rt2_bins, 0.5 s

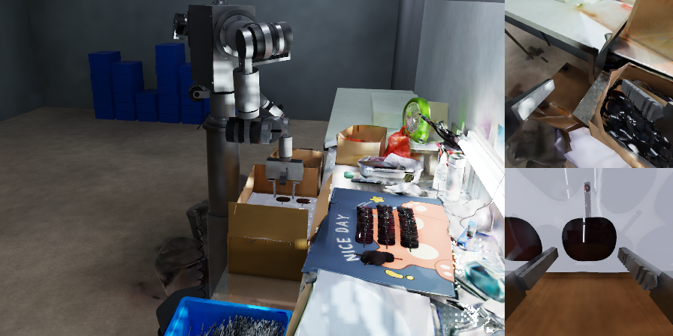R 208 -204 162, 0 1 -100, -84 55 0, 68. L 509 432 291, 75 1 -67, -1 -100 -3, 78. Base. Camera -560 -1799 923, 35 87 -34, 93 -37 0

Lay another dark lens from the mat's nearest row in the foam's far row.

0 149 110 176 129 128 128 37 128 128 128 128 128 128 0 128 128 128
